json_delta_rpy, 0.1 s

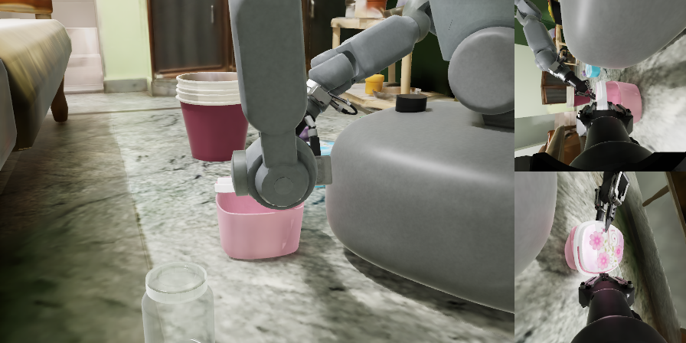R 331 231 107, 19 64 -74, 57 54 62, 0. L 222 295 150, 66 -65 -38, -32 22 -92, 29. Camera -342 909 448, 66 -68 -32, -72 -70 0

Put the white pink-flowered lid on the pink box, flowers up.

{"left": {"position": {"x": -0.8, "y": 0.7, "z": -1.4}, "rotation": {"roll": 1.2, "pitch": 1.8, "yaw": 0.1}, "grip": 0.58}}
